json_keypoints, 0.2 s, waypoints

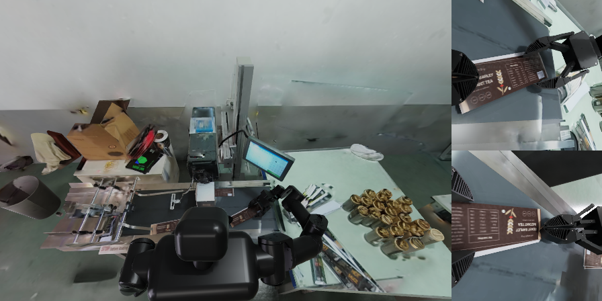R 348 -258 15, -30 71 -64, 92 38 -2, 60. L 300 -116 27, 32 -79 -53, -94 -18 -29, 0. Camera -125 -53 1174, 65 -4 -76, -4 -100 2
{"right": {"points": [384.0, -343.2, 91.3, 310.6, -273.6, 15.4, 384.4, -243.0, 14.1]}, "left": {"points": [261.4, -22.0, 90.3, 290.1, -118.2, 23.8, 308.9, -114.6, 29.6]}}

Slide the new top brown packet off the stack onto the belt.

{"right": {"points": [385.4, -345.8, 93.9, 314.3, -275.3, 17.9, 383.6, -246.6, 16.7]}, "left": {"points": [254.9, -25.3, 91.0, 283.7, -121.4, 24.5, 302.4, -117.8, 30.4]}}
